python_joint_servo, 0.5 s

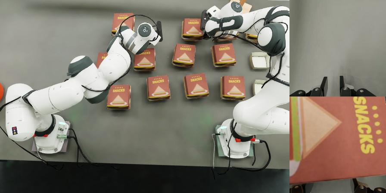R joints -13 40 21 -112 1 164 -83, 667 -391 36, 22 25 -94, 97 -10 20, 64. L joints -75 73 45 -72 -34 154 46, 646 -18 36, 53 -6 -84, -84 -16 -52, 24. Camera -222 -20 1242, 33 1 -94, 3 -100 0
right.servo_j([-0.223, 0.696, 0.363, -1.949, 0.016, 2.855, -1.455])
right.gripper.move(0.064)
left.servo_j([-1.309, 1.270, 0.787, -1.263, -0.599, 2.684, 0.794])
left.gripper.move(0.024)

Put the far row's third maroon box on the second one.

right.servo_j([-0.166, 0.798, 0.420, -1.828, 0.000, 2.832, -1.477])
left.servo_j([-1.283, 1.285, 0.768, -1.229, -0.608, 2.711, 0.801])
